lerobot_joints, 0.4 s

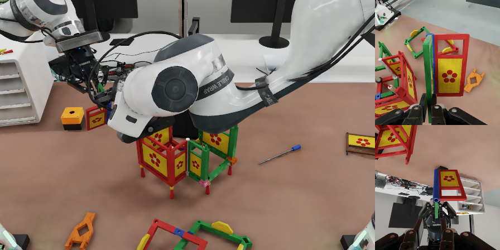R joints 99 8 -14 -109 -75 132 -81, 187 172 415, 76 46 -46, -54 84 -6, 26. L joints -42 -10 19 -130 -32 97 136, 312 250 319, -53 -42 -73, -56 83 -8, 7. Camera -502 0 817, 81 -1 -59, 0 -100 1
{"right_j1.pos": 99.0, "right_j2.pos": 7.9, "right_j3.pos": -13.7, "right_j4.pos": -109.2, "right_j5.pos": -74.7, "right_j6.pos": 132.2, "right_j7.pos": -80.8, "right_grip.pos": 31, "left_j1.pos": -41.6, "left_j2.pos": -10.0, "left_j3.pos": 18.5, "left_j4.pos": -129.5, "left_j5.pos": -32.5, "left_j6.pos": 97.5, "left_j7.pos": 136.3, "left_grip.pos": 8}

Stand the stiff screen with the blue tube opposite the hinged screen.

{"right_j1.pos": 95.5, "right_j2.pos": 13.8, "right_j3.pos": -14.1, "right_j4.pos": -104.1, "right_j5.pos": -74.2, "right_j6.pos": 136.2, "right_j7.pos": -81.5, "right_grip.pos": 30, "left_j1.pos": -41.6, "left_j2.pos": -10.0, "left_j3.pos": 18.5, "left_j4.pos": -129.5, "left_j5.pos": -32.5, "left_j6.pos": 97.5, "left_j7.pos": 136.3, "left_grip.pos": 0}
